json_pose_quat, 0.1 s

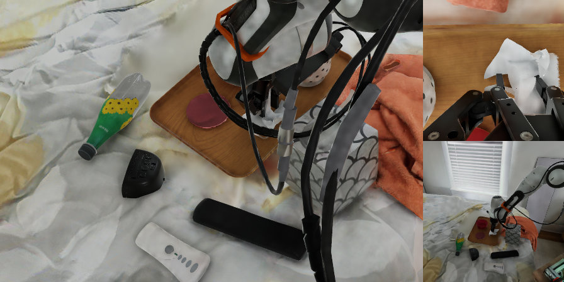R 575 351 13, -2 9 -100, -81 58 7, 37. Camera -122 205 862, 57 23 -79, 13 -97 -18
{"arm": {"position": [0.575, 0.351, 0.013], "rotation": [0.011, -0.458, 0.888, 0.044], "gripper": 0.037}}

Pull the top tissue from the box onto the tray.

{"arm": {"position": [0.583, 0.352, 0.013], "rotation": [0.020, -0.462, 0.886, 0.036], "gripper": 0.000}}
